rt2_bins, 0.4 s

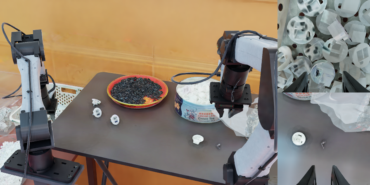R 227 -191 134, 33 6 -94, 17 -98 0, 21. L 421 517 -165, 21 5 -98, 32 -95 1, 43. Camera -563 -185 648, 82 25 -51, 29 -96 0

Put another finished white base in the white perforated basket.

0 128 128 128 128 128 128 197 128 125 190 128 128 128 142
